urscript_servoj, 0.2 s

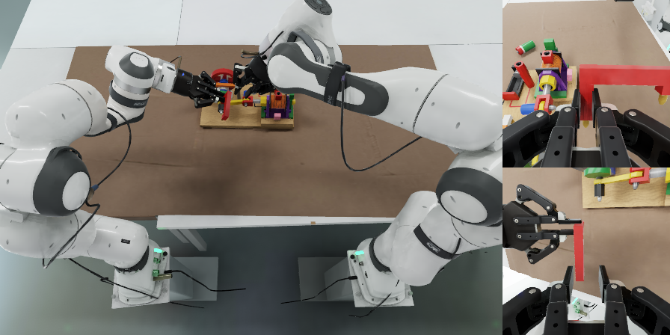R joints 63 -8 -20 -114 20 128 37, 408 44 310, 4 51 -86, -6 -86 -51, 32. L joints -17 -10 -3 -134 -70 114 118, 451 112 229, -5 -87 -49, -100 6 -1, 14. Camera -179 1 1049, 42 2 -91, 0 -100 -2
servoj([1.0957, -0.1416, -0.3570, -1.9864, 0.3561, 2.2261, 0.6515]) # right
rq_move(163) # right
servoj([-0.2906, -0.1742, -0.0522, -2.3372, -1.2297, 1.9822, 2.0601]) # left
rq_move(213) # left

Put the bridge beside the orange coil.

servoj([1.1067, -0.0830, -0.3514, -1.9643, 0.3773, 2.2504, 0.6465]) # right
rq_move(164) # right
rq_move(255) # left
